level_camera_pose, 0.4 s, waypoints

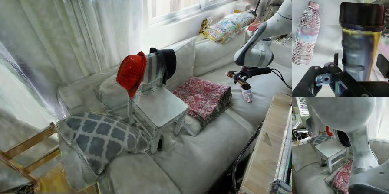R 663 700 856, 2 99 12, -99 3 -13, 67. Camera 884, -5 69 73, 100 7 0
R666675464502599512401503487067

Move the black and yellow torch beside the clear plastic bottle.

R674706472502597522401499514027
